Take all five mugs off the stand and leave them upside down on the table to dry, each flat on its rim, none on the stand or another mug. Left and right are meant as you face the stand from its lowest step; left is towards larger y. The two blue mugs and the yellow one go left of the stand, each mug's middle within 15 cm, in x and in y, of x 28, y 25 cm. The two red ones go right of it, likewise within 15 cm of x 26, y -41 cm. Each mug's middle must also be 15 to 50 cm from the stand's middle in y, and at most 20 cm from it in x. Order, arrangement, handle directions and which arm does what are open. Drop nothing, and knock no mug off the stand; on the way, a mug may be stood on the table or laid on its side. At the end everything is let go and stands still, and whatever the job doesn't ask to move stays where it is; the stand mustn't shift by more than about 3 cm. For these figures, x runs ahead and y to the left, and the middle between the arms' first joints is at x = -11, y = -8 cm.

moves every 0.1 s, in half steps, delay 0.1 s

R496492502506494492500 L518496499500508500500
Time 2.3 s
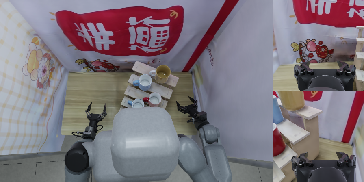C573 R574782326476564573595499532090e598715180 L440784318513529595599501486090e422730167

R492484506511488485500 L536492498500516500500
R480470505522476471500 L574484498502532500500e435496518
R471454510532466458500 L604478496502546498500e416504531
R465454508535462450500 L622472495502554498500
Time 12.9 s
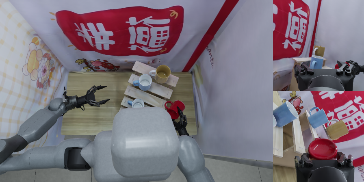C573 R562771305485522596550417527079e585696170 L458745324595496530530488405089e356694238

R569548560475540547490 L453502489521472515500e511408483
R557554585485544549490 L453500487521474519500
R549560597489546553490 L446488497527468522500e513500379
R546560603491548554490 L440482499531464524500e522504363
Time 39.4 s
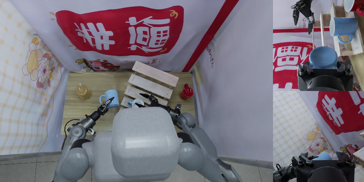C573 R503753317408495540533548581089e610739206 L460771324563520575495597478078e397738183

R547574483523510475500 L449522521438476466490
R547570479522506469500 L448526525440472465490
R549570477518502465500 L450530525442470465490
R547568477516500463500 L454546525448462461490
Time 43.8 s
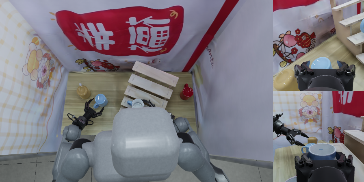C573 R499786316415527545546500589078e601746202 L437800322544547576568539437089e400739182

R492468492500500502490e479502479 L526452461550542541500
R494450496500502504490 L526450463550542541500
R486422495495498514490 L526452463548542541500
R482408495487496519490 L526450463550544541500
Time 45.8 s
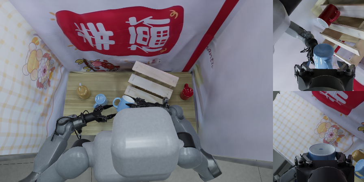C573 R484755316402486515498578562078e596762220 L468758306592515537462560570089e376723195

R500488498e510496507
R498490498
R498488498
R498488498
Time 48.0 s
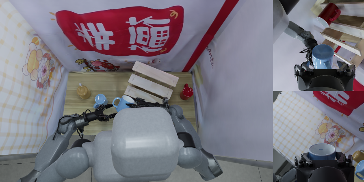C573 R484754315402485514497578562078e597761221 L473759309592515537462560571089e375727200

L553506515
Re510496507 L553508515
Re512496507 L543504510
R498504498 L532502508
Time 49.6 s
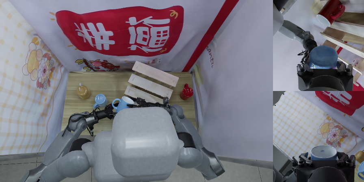C573 R488753315402482513495577564089e601758221 L482762309592514537462561570078e377734201

R565504520523514481500 L445528487469480480490
R552498529544522474500 L432526502454470471490
R536484534556526469500 L423528512446464467490
R530482540564530464500 L421526518442460463490
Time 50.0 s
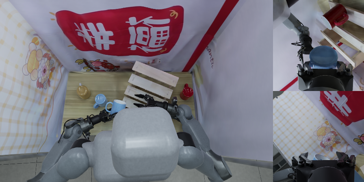C573 R498750320403494525519549585089e605753216 L466769309584510553468588534078e383727189

R526476540568532464500 L419524519442460463490
R528478540566532464500 L419522517442460463490
R528476540566532464500 L419522517442460463490e499452476
R528474540566532466500 L421522516442462463490e478438493
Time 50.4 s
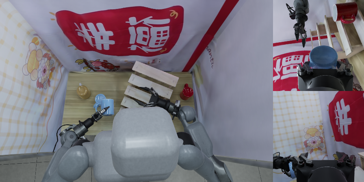C573 R501745327411501545545493589089e601751209 L448776312568516572493599485078e387720181

R528476540566532466500 L425522514442464463490
R530478542564532464500 L427518514444464463490
R540482542563526457500 L429518514444464463490e474444507
R550486543561522451500 L427518516444462463490e469442516
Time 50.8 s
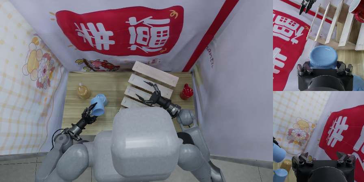C573 R506742334421500561549440563089e596753205 L432782313552533579530579447078e383710181

R562490546557522445500 L429532512448460461490
R565488546555520441500 L431542510454458459490
R567488546556518439500e500504504 L430562506458456458490
R569486546556520439500e500504506 L428572506460452458490
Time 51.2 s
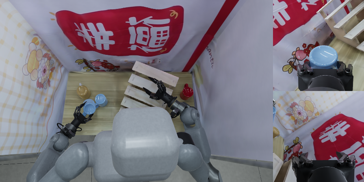C573 R517741342430504571520405525089e593755205 L418793314538546580570543442078e380707184

R568488544556518437500 L430580504460450458490
R566488544556518439500 L434576504460452458490
R569486546557520441500 L444578505468460464490
R571486546555520441500e526482501 L454578507478468473490
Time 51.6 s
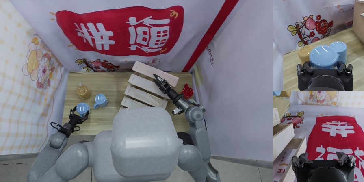C573 R529738351441501581476404483089e593756206 L407809314527558577593506463078e378713187

R570492544551518445500e554464503 L474574505487482485490
R554508531545512440500 L488562503496494496490
R543514526530512462500 L498544502
R531512518517508479500 L498534502
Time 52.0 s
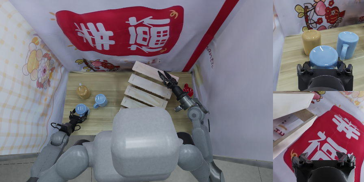C573 R537738357447496585446425462089e596754206 L405820314525561575595501468078e377719191

R516512509507504490500e514490501 L500518504
R508510502e512490501 L500510504
R502510500 L500506502
R504508500 L500506498
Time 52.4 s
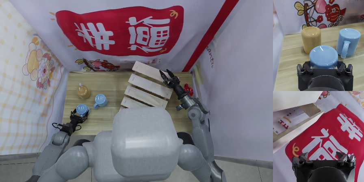C573 R539738358448495585443428461089e597753206 L405822315525560576595501468078e377721192

R504506500 L500506496
R506506500 L500506496
R506506500 L500506496
R506506502 L498506496
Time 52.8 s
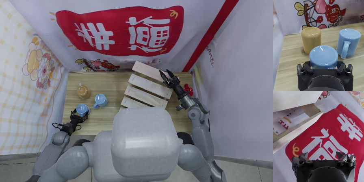C573 R539738358448495585443428461089e597753206 L405822315525559576595501468078e377721192

R506506502 L498506496
R506506502 L498506496
R506506502 L498506496
R506506502 L498506496
R504504500 L498506494
L498506494
L498506496
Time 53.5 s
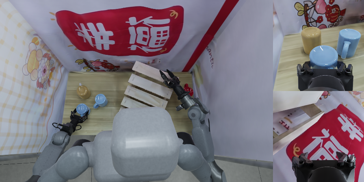C573 R539739358448495585442428461089e597753206 L405822315525559576595501468078e377721192

L498506496
L498506494
L498504494498500500514
L498502496498500500512
L498500496498500500510
L500496502
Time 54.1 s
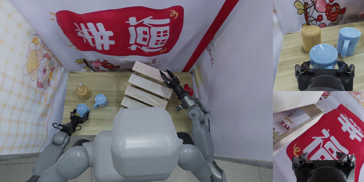C573 R539739358448495585442428461089e597753206 L404823314525560576595501468088e377720191

L500486498
L500476494
L497456486
L495438478
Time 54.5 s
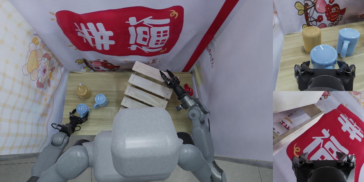C573 R539739358448495585442428461089e597753206 L404819312525561575595501468089e378717189

L509432476504504498500
L527434478506508496500
L567448488512520493500
L600458498517530489500
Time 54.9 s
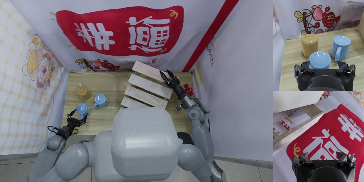C573 R539739358448495585442428461089e597753206 L410807308532556576592500461089e380710185

L620468499517534487500
L626470501519536487500
L628470501521536485500
L626470501521536485500
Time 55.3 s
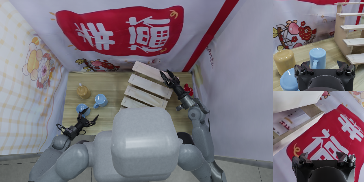C573 R539739358448495585442428461089e597753206 L435801308556542571579499438089e376713190

L622476495517538487500e467534558
L623478491515540489500e470540562
L620484477511546491500
L618488465507550490500
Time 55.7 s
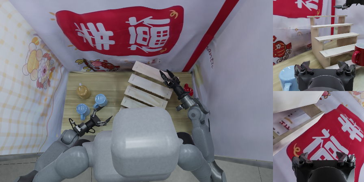C573 R539739358448495585442428461089e597753206 L460797305579530554556500417089e372722201

L615494456504554494500
L615498452504556496500e532598534
L611498458504552494500e555614525
L606496468502546492500
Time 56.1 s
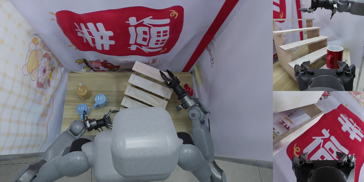C573 R539739358448495585442428461089e597753206 L483798294595526519519501402089e377739209

L589504479502532496500
L574506496502516496500e607596488
L548506499500506498500e585562483
L526502509
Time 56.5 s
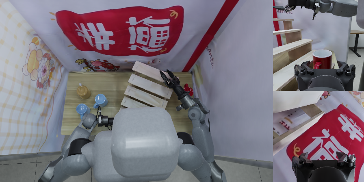C573 R539739358448495585442428461089e597753206 L498800291597524503502501400089e392757210

L508502506
Le516508495
Le514506493
hold
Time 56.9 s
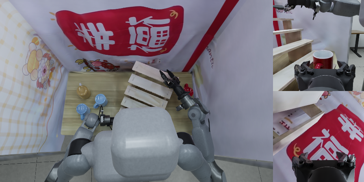C573 R539739358448495585442428461089e597753206 L499800291597524503503501400089e397760209

hold
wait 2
L512502501
L522504499
L538506498e561528485
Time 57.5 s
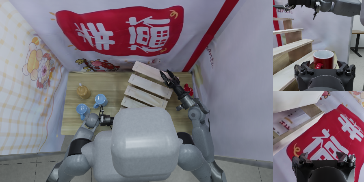C573 R539739358448495585442428461089e597753206 L502801291597525503503501400089e403763208

L546508501e581536483
L550506505
L546510505
L538506502e567522492
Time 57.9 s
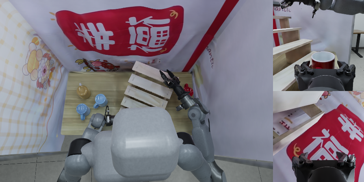C573 R539739358448495585442428461089e597753206 L511803292597525503503501400089e413767206

L528502502e573518486
L514500505500498498475
L502502502500500500475
R495504488502496500500 L500502502500500500483e522504493
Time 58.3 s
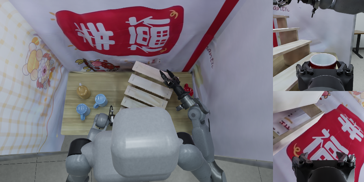C573 R539739358448495585442428461089e598752205 L515803292597524503503501400078e422769205

R489506475502492498500 L500500500500500500486e526504493
R479518451504484496500 L498492498500498500486
R468524426506476496500 L496482494502500500486
R467536416504474494500 L495454490
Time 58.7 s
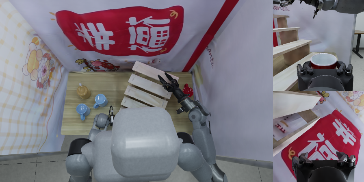C573 R534741348438492578447431451089e599747201 L514802291597524503503501400078e424769203

R465536412504474494500 L493430488
R463534410506474494500e526438471 L488406495496500494490
R463534408506472494500e529440480 L484396503492500492490
R457538405504470494500 L477386519491500489490e464504526
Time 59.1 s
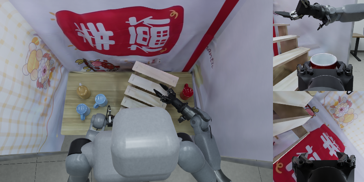C573 R526747328422490562456439434089e602736194 L511784290598521502503494400078e420768204

R457536407504472496500 L474376529487500485490e455510544
R455534405504472498500 L470382536483500485490
R455532403506470500500 L468388536479502483490
R455528415506474500500e527472512 L459406548469504476490e462516574
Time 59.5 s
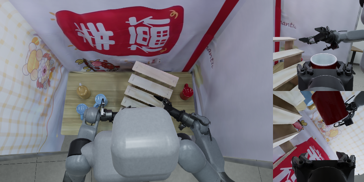C573 R518752310411488544469445423089e606730194 L505760296600507498500476403078e414771214

R454526427504478500500e529478518 L451422555460508472490e451510579
R449516453500482500500 L446448561455508473490
R449508483498490502500 L449450559456508469490
R458498498 L463466544467506478490e468496542
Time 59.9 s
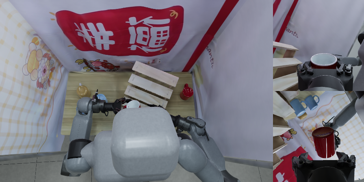C573 R511755303407489536475446420089e609728196 L496748306599487493488450414078e409772224

R470494500 L476478531481502487490e442480531
R482496499 L489492509490502495490
R490496495
R494498496 L502496498
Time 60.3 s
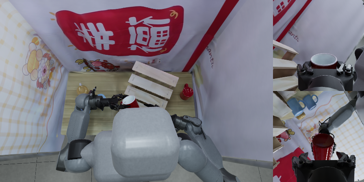C573 R508755303407488535476446419089e609731198 L493746310598482494484443420078e404771229

R494498496 L502494498
R494498498 L500494498
R494498498 L500494498
R494500498 L500494498
R494500498 L500494498
R496500498 L500494498
R496500498 L500496498
R496500498
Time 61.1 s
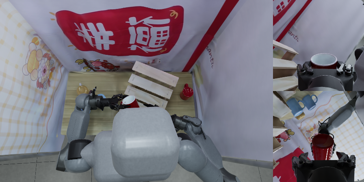C573 R507755303407488535477446419089e609731198 L493746309598481494484443420078e404771229

R496500498
R496500498
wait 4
R488498501
R478496503
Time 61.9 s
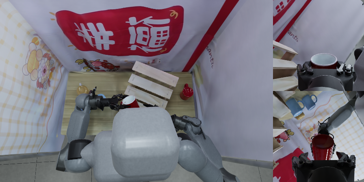C573 R506755303407488535477445420089e609732199 L493746309598481494484443420078e402770229

R464492506 Le463482508
R453492511 Le453476509
R449490513 L502506500
R449490515 L502502500
